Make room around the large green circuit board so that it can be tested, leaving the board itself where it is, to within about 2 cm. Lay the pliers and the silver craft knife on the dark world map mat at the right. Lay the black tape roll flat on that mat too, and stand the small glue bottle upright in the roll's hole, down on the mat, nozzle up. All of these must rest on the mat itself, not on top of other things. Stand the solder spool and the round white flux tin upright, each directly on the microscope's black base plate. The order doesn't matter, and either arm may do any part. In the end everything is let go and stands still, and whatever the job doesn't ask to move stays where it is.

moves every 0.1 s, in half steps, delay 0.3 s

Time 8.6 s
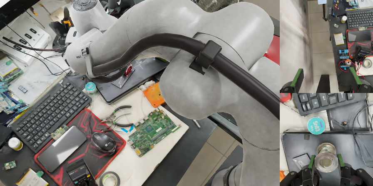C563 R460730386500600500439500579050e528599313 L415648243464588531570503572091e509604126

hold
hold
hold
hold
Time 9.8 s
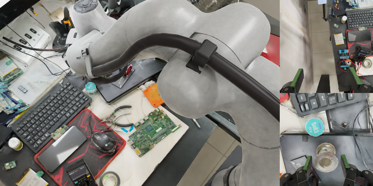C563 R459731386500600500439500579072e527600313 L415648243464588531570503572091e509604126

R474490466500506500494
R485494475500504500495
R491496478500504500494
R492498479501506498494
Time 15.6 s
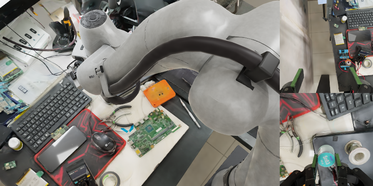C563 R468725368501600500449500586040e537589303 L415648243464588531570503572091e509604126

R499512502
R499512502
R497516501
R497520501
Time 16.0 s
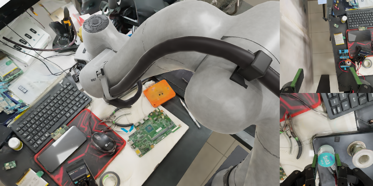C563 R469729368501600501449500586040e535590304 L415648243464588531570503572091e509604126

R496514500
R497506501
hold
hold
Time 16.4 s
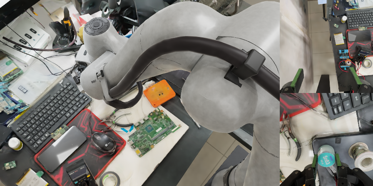C563 R469731368501600501449500586040e534591305 L415648243464588531570503572091e509604126

hold
hold
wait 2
R497500501499502502517
R497500501499502502517
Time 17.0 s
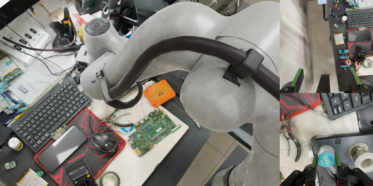C563 R469731368500600500448500586040e534591305 L415648243464588531570503572091e509604126

R498500499500500500517
R500498500499500497511
R502478501
R501456503
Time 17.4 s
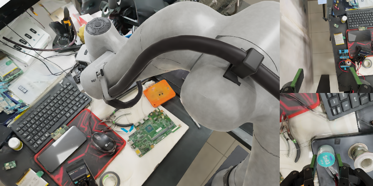C563 R469731368500600500449500586054e535591305 L415648243464588531570503572091e509604126

R506452483500504500504
R512464466500506500500
R516492448500514500510
R518504444502522501506
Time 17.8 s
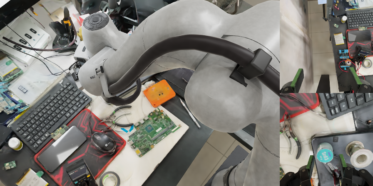C563 R468725368500600499450500587057e537589303 L415648243464588531570503572091e509604126

R517510440502522501511
R517508440502520501506
R512502466500512500506
R510506474501510498513
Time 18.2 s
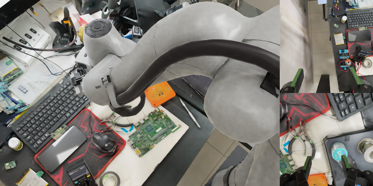C563 R471725356500600500462500592067e541586299 L415648243464588531570503572091e509604126

R509510471501514498512
R511514463500514500510
R507510472501510503507
R508510484500508500506
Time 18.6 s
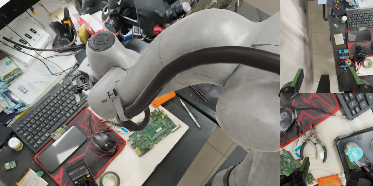C563 R473727349501600499471501596084e543584296 L415648243464588531570503572091e509604126

R503510484500506500505
R502510486
R502508492500504500500
R503510493
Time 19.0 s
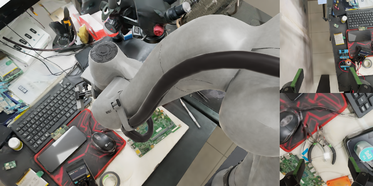C563 R474729345500600500477500597091e543584295 L415648243464588531570503572091e509604126

R499512493500504500500
R500514491500506500500
R501508494
hold
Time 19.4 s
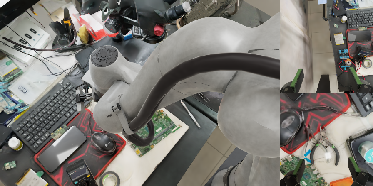C563 R475731343501600500479500598091e543584295 L415648243464588531570503572091e509604126

hold
hold
R503518499
R507538499501504503500
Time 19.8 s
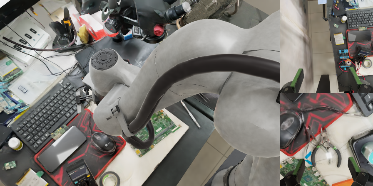C563 R475732343501600500481500598091e541585296 L415648243464588531570503572091e509604126

R506548501
R502542501
R497524501
R497518501
R497512501498500499460
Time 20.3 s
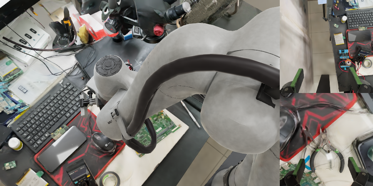C563 R476740343500600500483500598091e537587297 L415648243464588531570503572091e509604126

R497506501498500499460
R497500501500500500460
R500502500500500500460
R503504499500500500460
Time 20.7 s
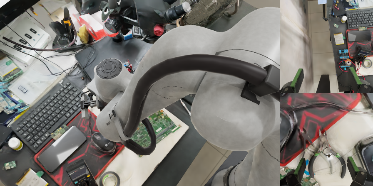C563 R476742343500600500483500598079e535589298 L415648243464588531570503572091e509604126

R500502500500500500460
R500500500500500500460
R500500500500500500460
R500500500500500500460
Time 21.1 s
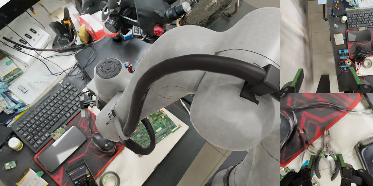C563 R476742343500600500483500598053e535589299 L415648243464588531570503572091e509604126

hold
R500492500
R500482500
R500464500
R503452499
R503446499
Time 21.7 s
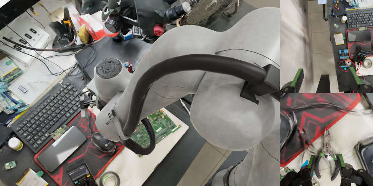C563 R476741343500600500483500598053e536588298 L415648243464588531570503572091e509604126

R504446497
R503466499
R504486500
R503502499
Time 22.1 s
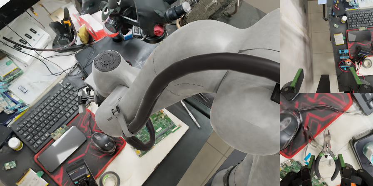C563 R475731343500600500483500598053e542585296 L415648243464588531570503572091e509604126

hold
hold
hold
hold
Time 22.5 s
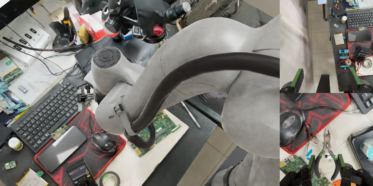C563 R476730343500600500483500598053e544583295 L415648243464588531570503572091e509604126

R522500504500504500490
R547500509500508500490
R567502514500512500490
R567500512500514500490
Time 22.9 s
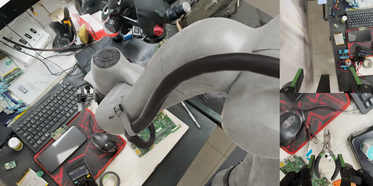C563 R477730343500600500484500599053e545583294 L415648243464588531570503572091e509604126

R566502511500514500490
R566502511502512501490
R569502513502512501490
R569502513500510500490
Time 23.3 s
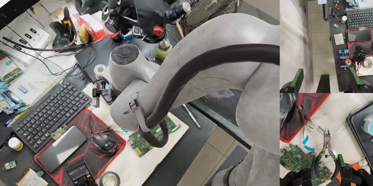C563 R491730346500600499494501600053e551581294 L415648243464588531570503572091e509604126

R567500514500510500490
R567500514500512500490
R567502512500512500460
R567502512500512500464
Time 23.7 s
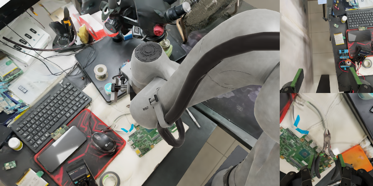C563 R505731349500600500502500600046e558579293 L415648243464588531570503572091e509604126

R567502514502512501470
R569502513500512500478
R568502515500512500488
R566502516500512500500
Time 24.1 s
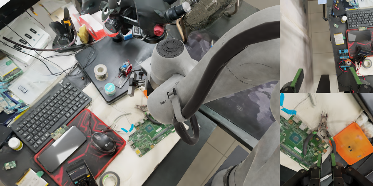C563 R519731351500600500512500599013e564578293 L415648243464588531570503572091e509604126

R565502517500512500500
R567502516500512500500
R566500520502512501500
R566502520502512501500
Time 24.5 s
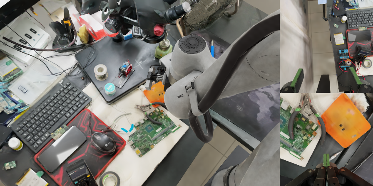C563 R533732354500600499522500598000e569578292 L415648243464588531570503572091e509604126

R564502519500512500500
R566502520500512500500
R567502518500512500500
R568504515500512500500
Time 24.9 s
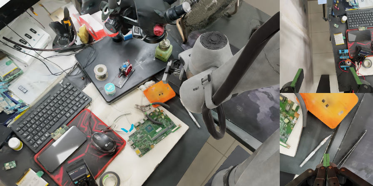C563 R546732359500600500532500595000e573578292 L415648243464588531570503572091e509604126

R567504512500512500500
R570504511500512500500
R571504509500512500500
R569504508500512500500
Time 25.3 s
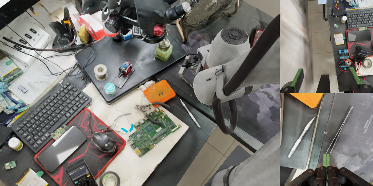C563 R560733362500600500541500591000e576578293 L415648243464588531570503572091e509604126

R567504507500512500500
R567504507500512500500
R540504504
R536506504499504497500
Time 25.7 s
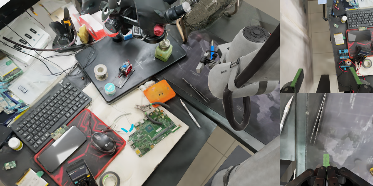C563 R574733363500600500550500587000e578578293 L415648243464588531570503572091e509604126

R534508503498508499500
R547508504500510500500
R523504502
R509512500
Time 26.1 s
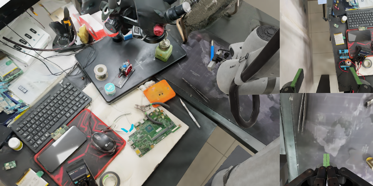C563 R582734364500600500554500584000e579578294 L415648243464588531570503572091e509604126

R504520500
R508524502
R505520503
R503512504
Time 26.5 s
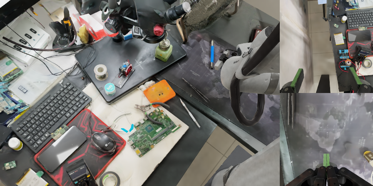C563 R587736364499600500556500583000e577579297 L415648243464588531570503572091e509604126

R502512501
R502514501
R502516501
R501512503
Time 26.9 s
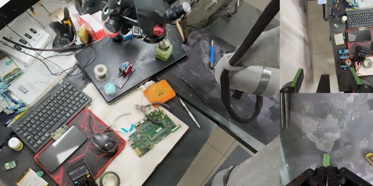C563 R587739364500600500556500583000e572580303 L415648243464588531570503572091e509604126

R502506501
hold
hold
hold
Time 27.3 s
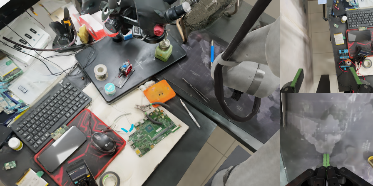C563 R587741364500600500556500583000e570581306 L415648243464588531570503572091e509604126

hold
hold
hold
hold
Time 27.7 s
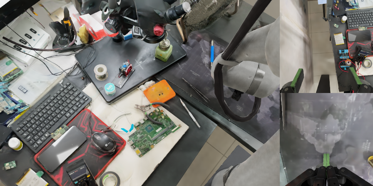C563 R587741364500600500556500583000e570582306 L415648243464588531570503572091e509604126

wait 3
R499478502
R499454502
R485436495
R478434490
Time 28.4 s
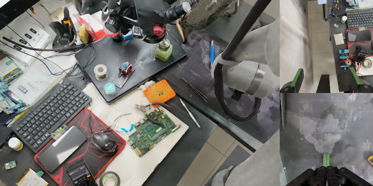C563 R588741365501600500556500583000e573581302 L415648243464588531570503572091e509604126

R461454493498498499514
R445472494499496497506
R433494493
R434500491500498500495
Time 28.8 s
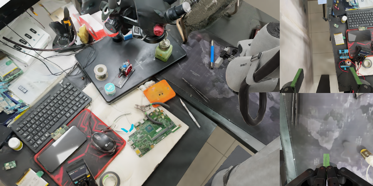C563 R583728365499600500556500583003e583578289 L415648243464588531570503572091e509604126

R434502491499496502504
R431502492500496500506
R433504488
R436504485500498500500
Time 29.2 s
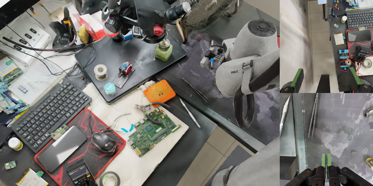C563 R570728363500600500553500585008e583578286 L415648243464588531570503572091e509604126

R435504483499496502506
R434504480500496500506
R436504476
R439504475500498500500
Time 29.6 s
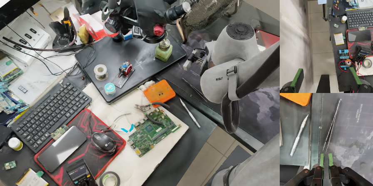C563 R556728361500600500550500586014e580577287 L415648243464588531570503572091e509604126

R439504474500496500506
R439504471500498500506
R439504469500498500500
R439502469
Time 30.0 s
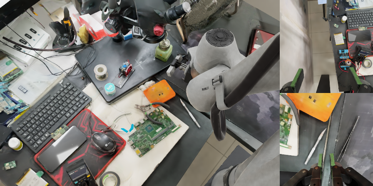C563 R543729356500600500548500588020e577577288 L415648243464588531570503572091e509604126

R439502475500498500506
R435502483500496500506
R434504495
R435504502500498500500
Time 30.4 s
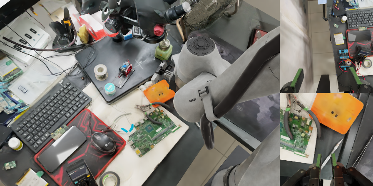C563 R530729350500600500546500589026e573577289 L415648243464588531570503572091e509604126

R435504507500496500506
R434504509500496500506
R462502506
R468502507
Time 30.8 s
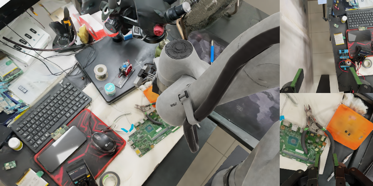C563 R517730349500600500543500590032e566578291 L415648243464588531570503572091e509604126

R468500507500498500500
R458502509
R467506504498498499506
R478502505498498499506
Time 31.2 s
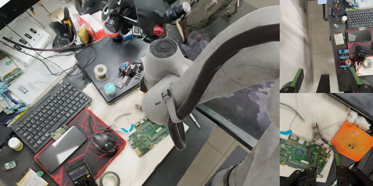C563 R508730351500600501542500591036e559579294 L415648243464588531570503572091e509604126

R480498504
R483500503
R489500504
R488500501
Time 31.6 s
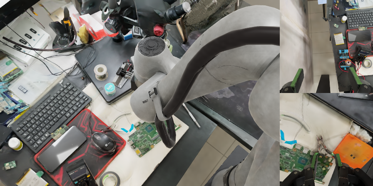C563 R503731352500600500541500591042e555580295 L415648243464588531570503572091e509604126

R488500503
R486500502
R490502502
R496500500
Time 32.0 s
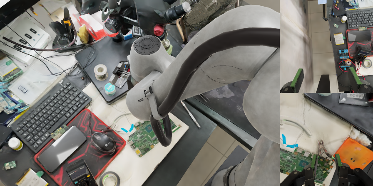C563 R500731353500600500540500592042e553581296 L415648243464588531570503572091e509604126

hold
hold
hold
R498514490500494500500
